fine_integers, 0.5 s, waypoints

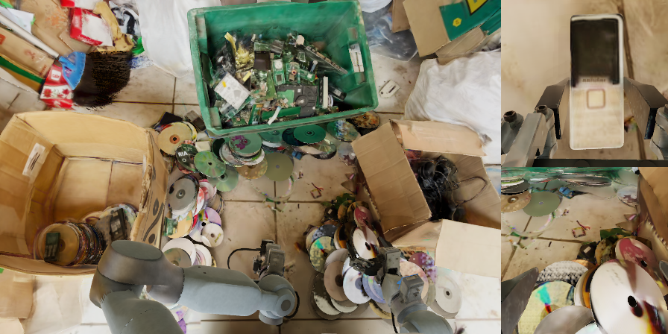R 298 -223 211, 79 10 -60, 14 -99 2, 101. L 275 43 50, 41 -7 -91, -17 -99 0, 45. Camera 148 196 1158, 37 -9 -92, -4 -100 9
29780,-22261,21091,-27651,-2146,-13843,10140,27463,4293,5032,30224,-2582,6524,4550

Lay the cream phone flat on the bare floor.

29780,-22261,21091,-27651,-2146,-13843,10140,26623,4301,2836,30253,-2613,6501,0
